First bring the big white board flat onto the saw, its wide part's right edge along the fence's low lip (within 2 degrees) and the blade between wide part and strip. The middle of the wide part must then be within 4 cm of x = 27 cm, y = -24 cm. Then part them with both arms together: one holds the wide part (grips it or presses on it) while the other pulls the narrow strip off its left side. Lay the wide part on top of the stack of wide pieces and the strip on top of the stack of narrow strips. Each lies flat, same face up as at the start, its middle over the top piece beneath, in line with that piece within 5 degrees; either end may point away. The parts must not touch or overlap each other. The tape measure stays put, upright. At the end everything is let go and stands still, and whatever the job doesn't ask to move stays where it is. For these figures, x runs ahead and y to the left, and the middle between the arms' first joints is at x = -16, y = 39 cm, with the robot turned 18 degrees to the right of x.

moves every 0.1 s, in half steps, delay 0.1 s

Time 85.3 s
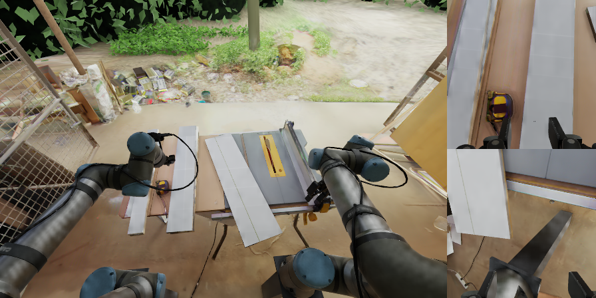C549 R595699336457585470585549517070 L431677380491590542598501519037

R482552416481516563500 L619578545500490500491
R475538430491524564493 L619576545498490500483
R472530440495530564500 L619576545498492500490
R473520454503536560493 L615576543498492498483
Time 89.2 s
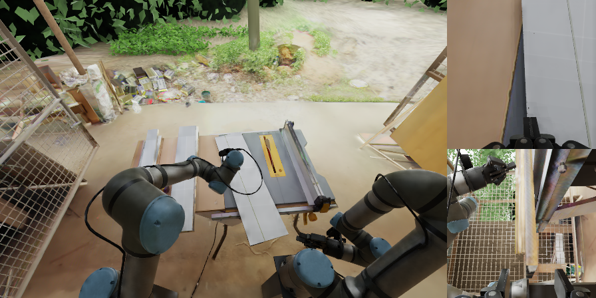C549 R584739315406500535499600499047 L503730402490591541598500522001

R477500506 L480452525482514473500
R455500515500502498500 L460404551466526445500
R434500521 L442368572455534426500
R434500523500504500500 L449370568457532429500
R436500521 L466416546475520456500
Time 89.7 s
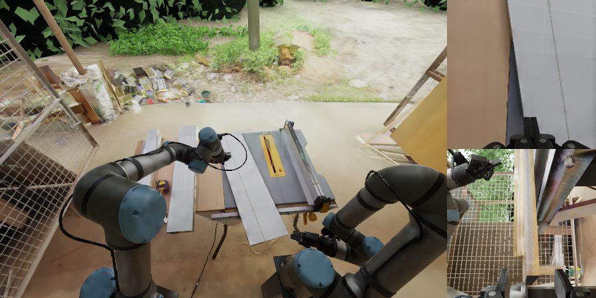C549 R574739318407500536500600500047 L495711412531594516594467509001

R441502518 L486460521491508481500
R453502514500502500500
R461502511
R480500504500502500460
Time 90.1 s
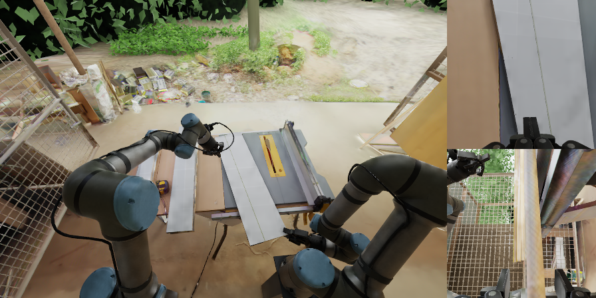C549 R565739321407500538500600500047 L493707414539591512591460507001

R490500501500500500460
R500500498500500500460
R500500498500500500469
R500500498500500500484
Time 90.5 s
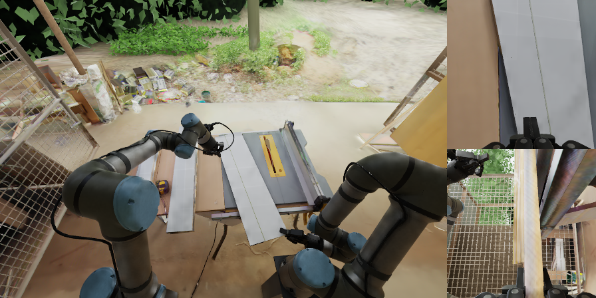C549 R564739322407500538500600500016 L493706414539591512591460507001

R500500500500500500484
R500500500500500500484
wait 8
R500478504496500502490
R500456506492500501490
R499422514486500501490
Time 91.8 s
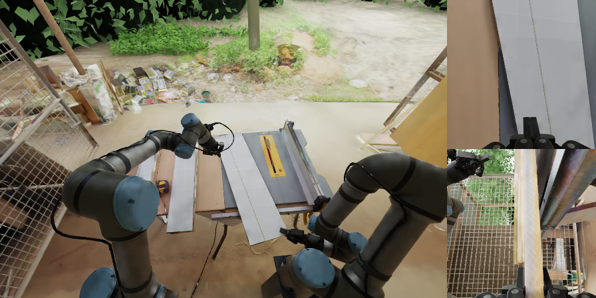C549 R564737322408500538500600499016 L493706414539591512591460507001

R499408518484500501490
R498388528482500501490
R498380532480500502490
R497368542478500500490
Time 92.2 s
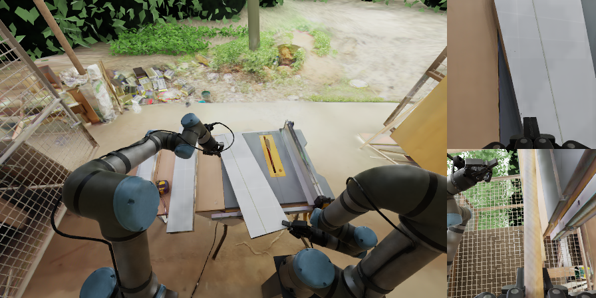C549 R564716326407504538499599487016 L493706414539591512591460507001

R499364546476502500490
R498362554476502498490
R498364558476500498490
R497376562478500498490 L502494504496502496500
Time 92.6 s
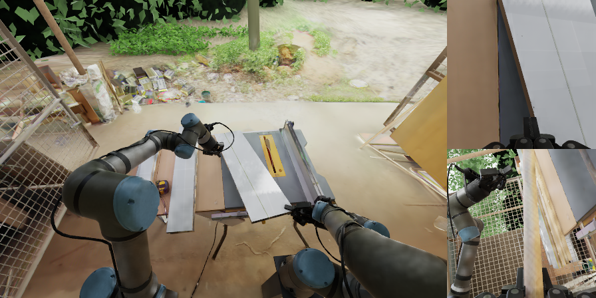C549 R563695334408510537499596473016 L493706414539591512591460507001

R497420542484500499490 L502494504
R497420544484500501490 L505488510496502494500
R496416550484500501490 L507488515495504492500
R495396564482500499490 L508480521491506487500
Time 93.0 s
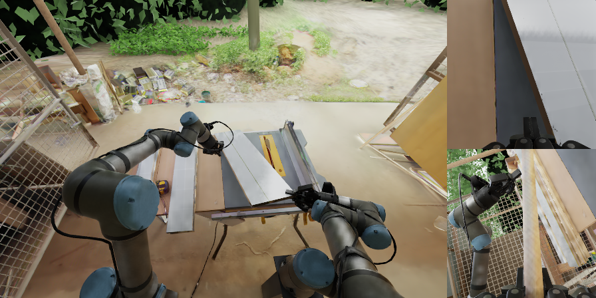C549 R563678343408514536500593462016 L494705415542590509590457506001

R496416556484500499490 L506480521491506487500
R496426550486500499490 L507484519493506487500
R500458530492500499490 L505492512496504494500
R499482514 L502498506
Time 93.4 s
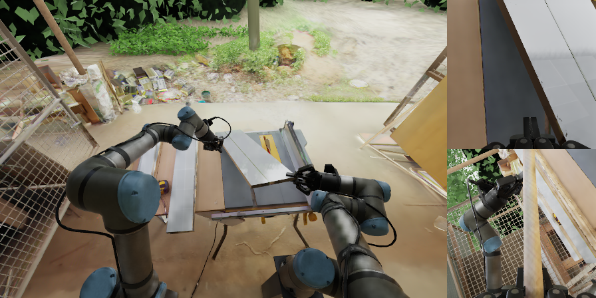C549 R562663352408518534500588453016 L496701418549587503587451505001

hold
hold
hold
hold
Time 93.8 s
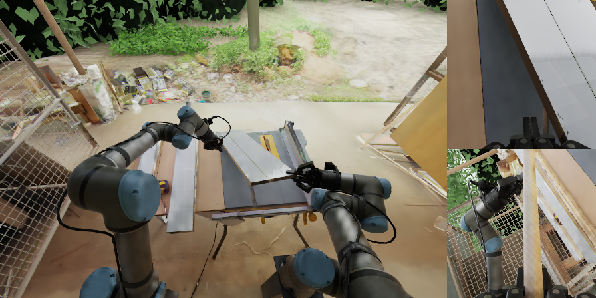C549 R562662353408519534501588453016 L496701418549587503587450505001

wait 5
R520500502500502500490 L537504511
R540500503500504498490 L575508520
R560500507500508496490 L612512529
R566502507500510494490 L620512531
R574502508500510494490 L620512531
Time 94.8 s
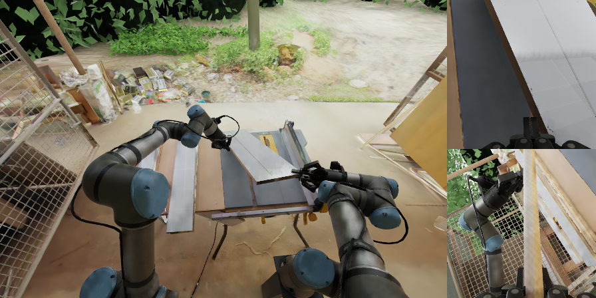C549 R569662354409520537500588453016 L509703422549587503587450505001

R578502508500510494490 L614510529
R578502508500510494490 L608510526
R578504508498512494490 L608510526
R574504506498512494490 L602510524
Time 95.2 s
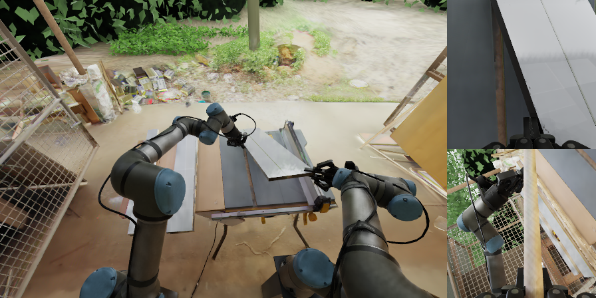C549 R583662356413523543500588453016 L530704427550587503587450505001

R572504505498512494490 L597510521
R560504505500510494490 L583508518
R552502504500508496490 L573508516
R536502503500506496490 L551504512
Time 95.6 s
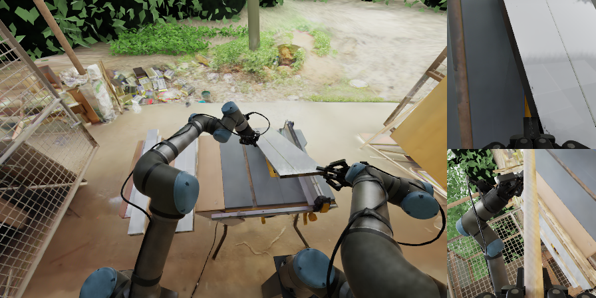C549 R595663357417526549500588453016 L547706431550587503587450505001

R526502502 L535504509
R512502499 L516502503
R506502498 L508502501
hold
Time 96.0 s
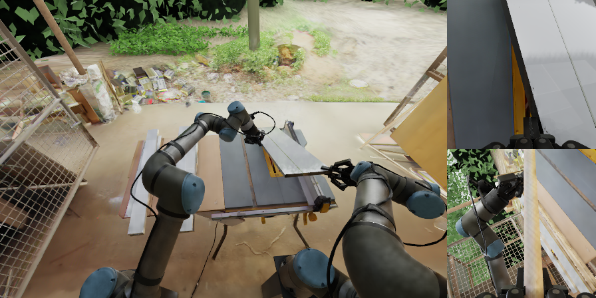C549 R600663358418527551500588453016 L553707433549587503587450505001

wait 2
L504498500
L506498500
L506500500
R500502498 L506500500
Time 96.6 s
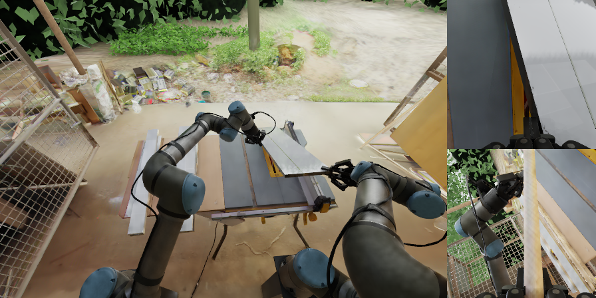C549 R600663357418527551500588453016 L554707433549587503587451505001

R500508496500502500490 L504500500
R500514494502502498490
R499524488504502498490 L471500480
R499530484508502499490 L439498459
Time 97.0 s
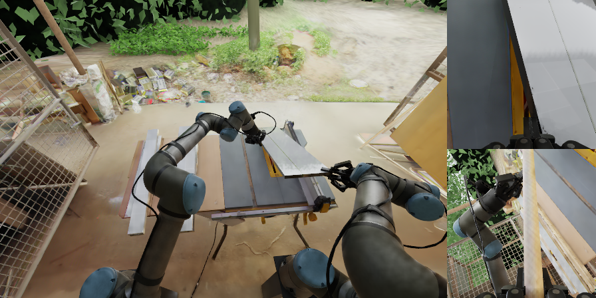C549 R600665357419527551500588453016 L554707432549587503587451505001

R500538480508502501490 L429498430502494494514
R502540480508502501490 L446496420505488490500
R502546478510500501490 L478502390505480486508
R502550476510500501490 L495504375507478483500
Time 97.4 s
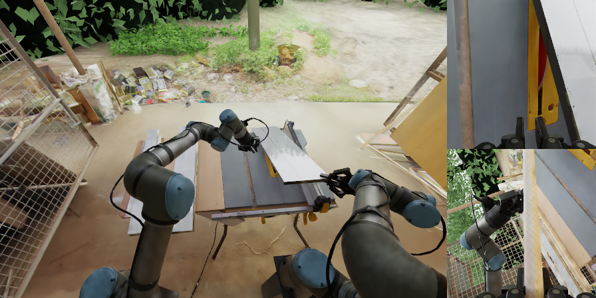C549 R600671353419525553500591458016 L544708420552585506585447509014

R502562474512500503490 L509506358507476481504
R502568472512500503490 L509508360507474481506
R500586468516500501490 L509506360507474481512
R501594466518500501490 L509508360507474481505
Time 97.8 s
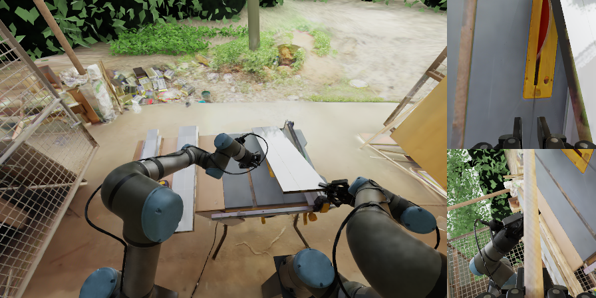C549 R600683348419520555499594465016 L545710395560578519576437519018

R501608464520500502490 L509508360509474481513
R503614466522500502490 L511508360507472481506
R500616470520500500490 L509508360508474479512
R500614474520500500490 L509508360508474479506
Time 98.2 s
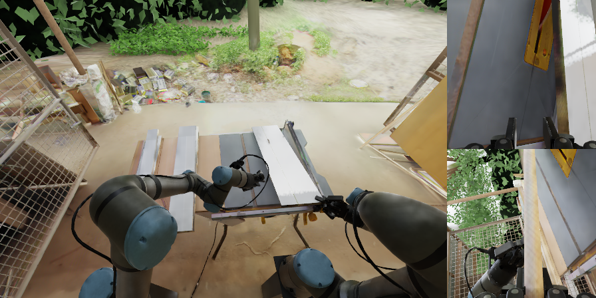C549 R601702342419512557499597477016 L547712369565569533563428527030

R500606480518500499490 L508510364509474481513
R499602482518500499490 L510512366509474481506
R499586488516500499490 L511522384510478479510
R499576492514500499490 L512528399512482475500
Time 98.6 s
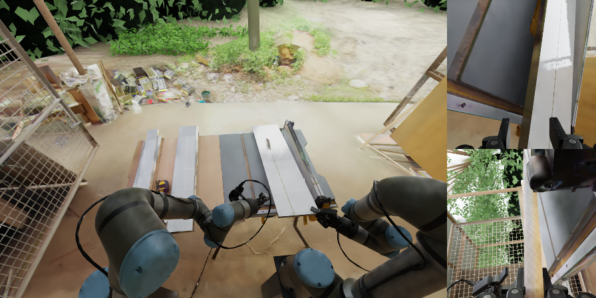C549 R601721339419506558499599489016 L549714345566558547548418531043

R498560494510500499490 L516538425516486473505
R500554496510500499490 L517546439520490473500
R500544496508500501490 L521554463524494472500
R500540498508500501490 L522558476526496470500
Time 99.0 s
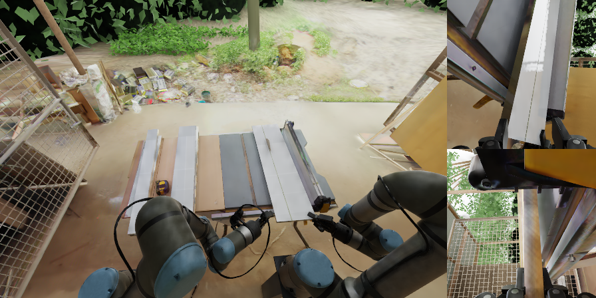C549 R601732338419502559500600496016 L552721331570540558531408525047

R498530498 L523560484527496468500
R498524498 L523562484527496468500
R498516498502500500490 L523562486527498468500
R498510498 L523562486527498468500
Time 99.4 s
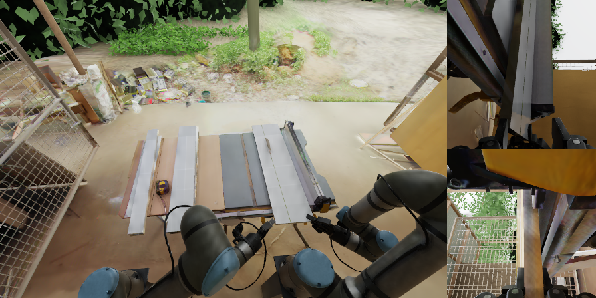C549 R601738338419500559500600499016 L557733327575511565509401507047

R498504500 L515538491517498481500
L506516494507498492500
hold
hold
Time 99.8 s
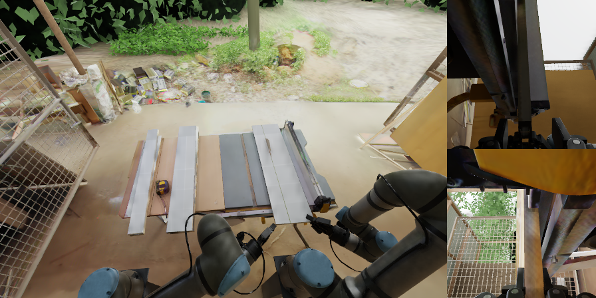C549 R601739337419500559500600500016 L558739326575501566500400500047

L500496502
L500496502
hold
hold
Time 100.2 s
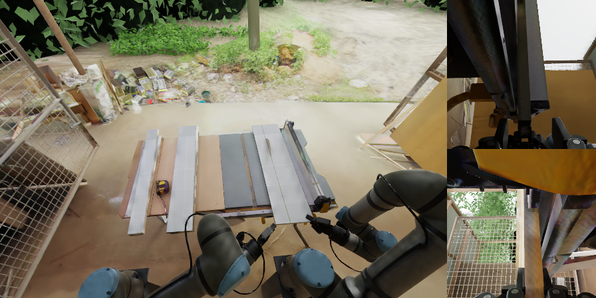C549 R601739338419500559500600500016 L558738326575500566500400500047

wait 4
L513500513
L528500528
L539498539
L539502539
L534504533
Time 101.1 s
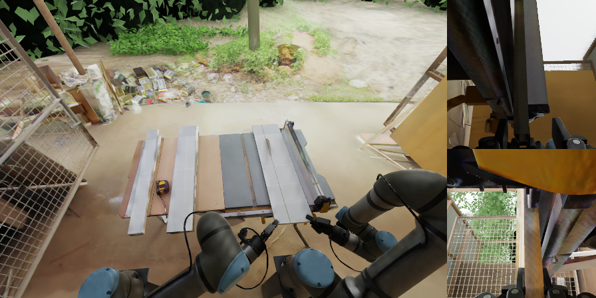C549 R601739338419500559500600500016 L563737331575500566500400500047

L526506526
L513506513500500500460
L506506506500500500460
L500506500500500500460
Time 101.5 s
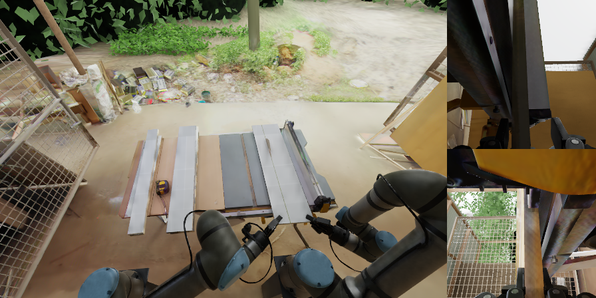C549 R601739338419500559500600500016 L568738335575500566500400500038

L500504500500500500471
L500500500500500500484
L500500500500500500484
L500500500500500500484
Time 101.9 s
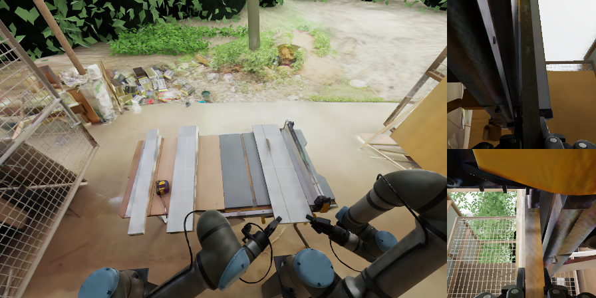C549 R601739338419500559500600500016 L568738335575500566500400500017

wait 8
L492500499
L486500499
L470500500
L462500499
L452498498
L452498496
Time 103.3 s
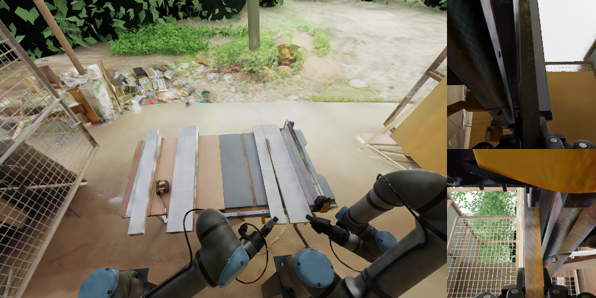C549 R601739337419500559500600500016 L562738335575500567500400500017

L450496494
L454496493
L463498491
L468500496
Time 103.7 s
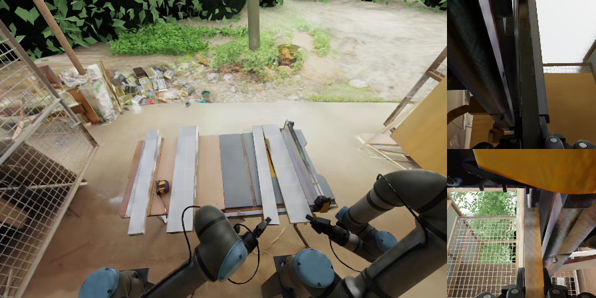C549 R601739337419500559500600500016 L553738335575500566500400500017

L480498500
L490498499
L500498500
hold
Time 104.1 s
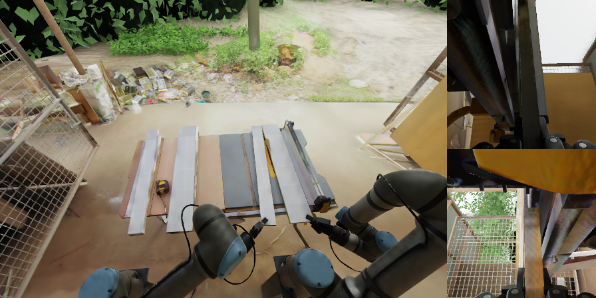C549 R601739338419500559500600500016 L550738334575500566500400500017

hold
L500498500500500500527
L500500500500500500527
L500500500500500500527
L500500500500500500517
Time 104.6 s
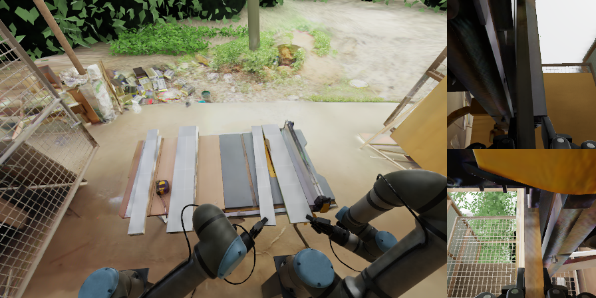C549 R601739338419500559500600500016 L550738334575500566500400500039

L500500500500500500505
hold
hold
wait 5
L494500469500496500489
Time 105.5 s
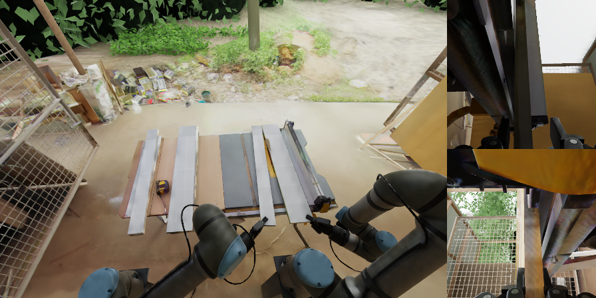C549 R601739338419500559500600500016 L550738334575500566500400500044

L491500437500492500489
L491474429496492506505
L496448450489494511515
R500488500 L502408476482498521514
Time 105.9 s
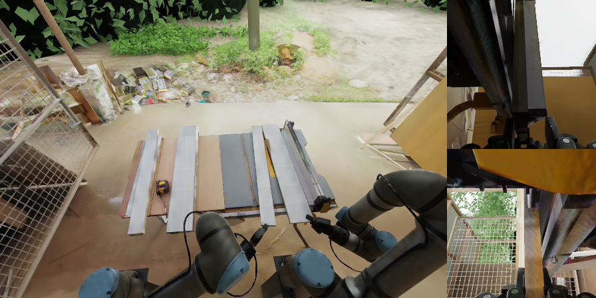C549 R601739338419500559500600500016 L549736325572503569502400502040

R502474500496498502490 L509388491476502524500
R502454500492498503490 L511382515476506524500
R502442502490500505490 L514394531476508520500
R500428504487500509490 L515424563483512515500
